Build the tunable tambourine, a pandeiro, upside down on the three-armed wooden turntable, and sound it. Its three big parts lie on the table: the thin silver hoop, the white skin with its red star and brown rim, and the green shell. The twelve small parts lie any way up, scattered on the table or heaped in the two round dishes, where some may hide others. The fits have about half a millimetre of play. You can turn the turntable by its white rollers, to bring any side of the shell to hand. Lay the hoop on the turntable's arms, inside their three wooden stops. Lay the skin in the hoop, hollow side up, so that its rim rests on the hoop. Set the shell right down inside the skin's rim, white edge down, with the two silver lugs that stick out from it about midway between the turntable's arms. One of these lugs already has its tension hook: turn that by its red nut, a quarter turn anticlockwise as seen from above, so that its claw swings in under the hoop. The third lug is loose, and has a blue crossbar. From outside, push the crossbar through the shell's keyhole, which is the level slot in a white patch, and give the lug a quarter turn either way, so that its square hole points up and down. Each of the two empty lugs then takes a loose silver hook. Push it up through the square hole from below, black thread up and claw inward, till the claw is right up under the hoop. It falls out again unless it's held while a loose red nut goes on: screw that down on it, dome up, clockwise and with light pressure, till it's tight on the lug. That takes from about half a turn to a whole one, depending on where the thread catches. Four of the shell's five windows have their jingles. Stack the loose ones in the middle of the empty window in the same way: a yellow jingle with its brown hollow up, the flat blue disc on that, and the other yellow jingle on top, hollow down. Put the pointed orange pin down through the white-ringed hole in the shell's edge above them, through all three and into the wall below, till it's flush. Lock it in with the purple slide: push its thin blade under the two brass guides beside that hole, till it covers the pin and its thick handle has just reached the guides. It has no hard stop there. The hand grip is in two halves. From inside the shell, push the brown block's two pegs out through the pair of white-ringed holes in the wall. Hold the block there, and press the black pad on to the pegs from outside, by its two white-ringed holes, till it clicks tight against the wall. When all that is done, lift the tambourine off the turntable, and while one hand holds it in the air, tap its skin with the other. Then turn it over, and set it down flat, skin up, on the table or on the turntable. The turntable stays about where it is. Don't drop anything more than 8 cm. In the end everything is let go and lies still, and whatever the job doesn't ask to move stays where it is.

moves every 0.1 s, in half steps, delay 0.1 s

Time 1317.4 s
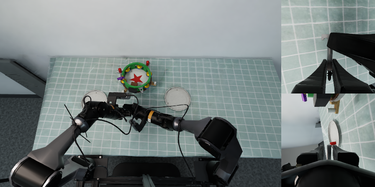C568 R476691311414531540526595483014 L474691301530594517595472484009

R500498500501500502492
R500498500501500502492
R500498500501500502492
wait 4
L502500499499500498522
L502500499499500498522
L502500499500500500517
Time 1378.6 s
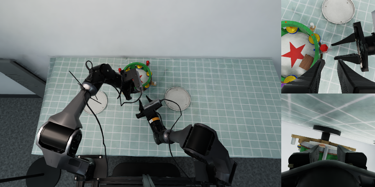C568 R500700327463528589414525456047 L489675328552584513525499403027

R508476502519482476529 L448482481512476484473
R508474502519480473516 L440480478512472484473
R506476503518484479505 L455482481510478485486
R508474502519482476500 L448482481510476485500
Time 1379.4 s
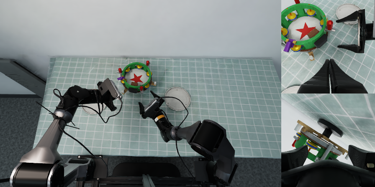C568 R503697328455527585433553448085 L471671318558573535552499415000

R509476504520484478500 L450484480509478488500
R510474506523482476500 L475488491508490493500
R511472508524480473500 L495492498506498499500
R515470510528478468500 L502494499
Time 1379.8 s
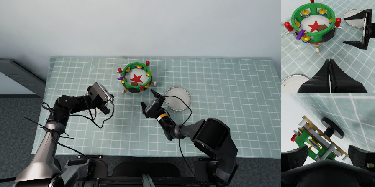C568 R505696329451527583446566447085 L463669316557569545563499422000

R515468510530478467500 L502496499
R512472509532478466500 L500496500
R510472510532478466500
R509472511532478466500
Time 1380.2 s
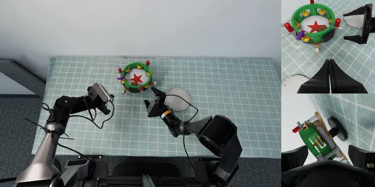C568 R508694331447525581466581452085 L463669316557568546562500422000

R508472510533478468500
R507476508533476468500
R505480509533476468500
R502480508535476469500
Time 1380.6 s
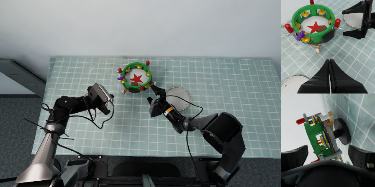C568 R509692333442523578487592463085 L464669316557568546562501422000

R498480508535476469500
R490480510533478473500
R485484515530480476500
R478490519522486486500
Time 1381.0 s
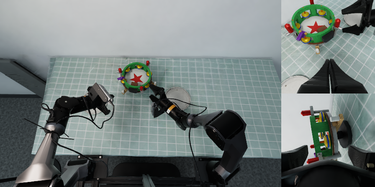C568 R509690335436521574507597478085 L464669316557568546562501422000

R477498520511492491500
R475502521505496497500
R474502523
R476500523
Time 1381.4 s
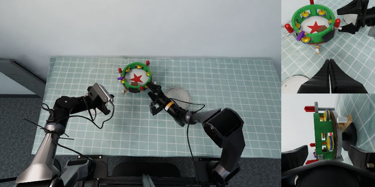C568 R506690338435519573512598485085 L464669316557568546562501422000

R478500519
R481500515
R484500509
R486498508
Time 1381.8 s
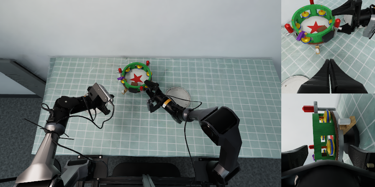C568 R504691341435519573513598485085 L464669316557568546562501422000

R484498509
R483498511
R483498511
R487498505
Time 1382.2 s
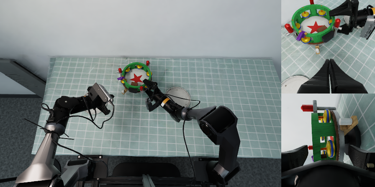C568 R502692343434519573513598485085 L464669316557568546562501422000

R489496501
R493496499
R494494501
R496494500
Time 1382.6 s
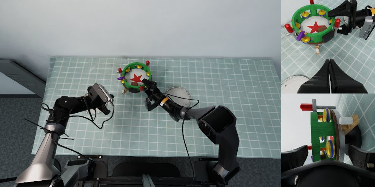C568 R501692343434520573513598485085 L464669316557568546562501422000

R496494500
R496496500
R497496502
hold
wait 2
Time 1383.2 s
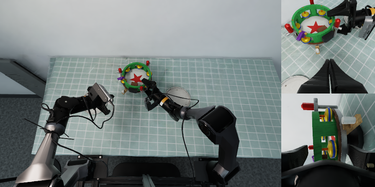C568 R500691344434519573513598486085 L464669316557568546562501422000

hold
R502500499500500500460
R502500499500500500460
R500500500500500500460
R500498500501500502460
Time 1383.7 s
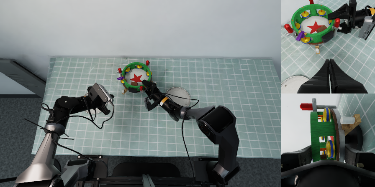C568 R500692344434519573513598486061 L464669316557568546562501422000

R500498500501500502460
R500498500500500500460
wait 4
R500490500
R502480499
R502466499
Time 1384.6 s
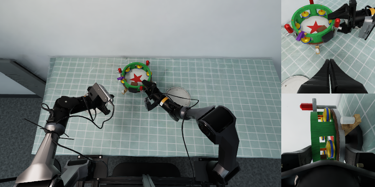C568 R500691344434520573513598486061 L464669316557568546562501422000

R502452499
R500430500
R500410500505498504490
R498402501501502513490
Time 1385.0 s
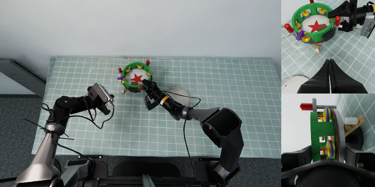C568 R501689343435525572517597481061 L464669316557568546562501422000

R497394502498504522490
R495394503493508533490
R495394503491510542490
R494396501489514547490
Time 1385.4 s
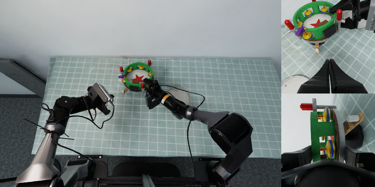C568 R502685342437532571513594469061 L464669316557568546562501422000

R497398499486516549490
R501400497486516549490
R504402495486516549490
R505402493486516549490
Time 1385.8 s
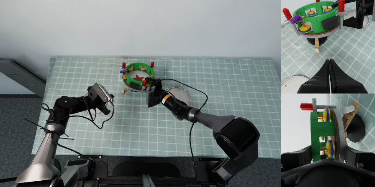C568 R503682340438534571493588453061 L464669316557568546562501422000

R504402491486516549490
R506404490486516549490
R506404490486516549490
R508408486486516549490
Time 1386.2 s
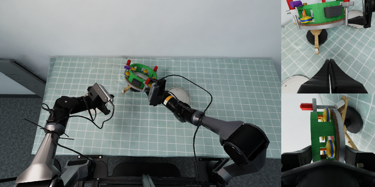C568 R506678337440535572473575440061 L464669316557568546562501422000

R509414484483516548490
R511418483482516546490
R511420483482516546490
R510422481482516546490
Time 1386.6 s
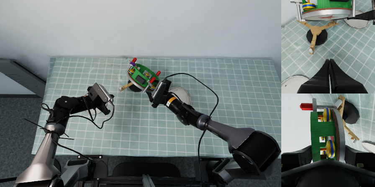C568 R508673334441536572453557433061 L464669316557568546562501422000

R513426482481516545490
R513426482481516545490
R511424483483514544490
R503426489494510535490
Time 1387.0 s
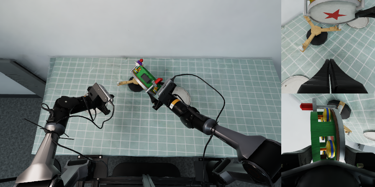C568 R512671330442540571438534430061 L464669316557568546562501422000

R502422492495510537490
R504418491494512538490
R505412488488514545490
R506410490487516546490
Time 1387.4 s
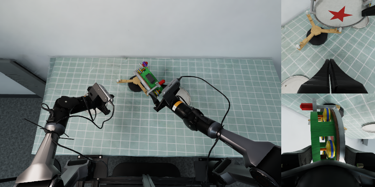C568 R514670326443544569429515432061 L464669316557568546562501422000

R501416497498510538490
R496424505509506525490
R493430508518500515490
R492430511521498513490
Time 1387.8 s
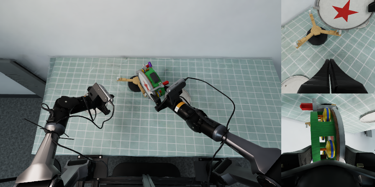C568 R515668324442545568423497437061 L464669316557568546562501422000

R492428511521498513490
R491428509523498512490
R491434509520498512490
R492448511516500509490
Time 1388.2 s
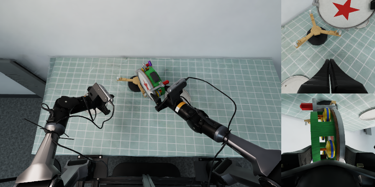C568 R515665324441541569423497436061 L464669316557568546562501422000

R494468510510500506490
R497486504
hold
hold
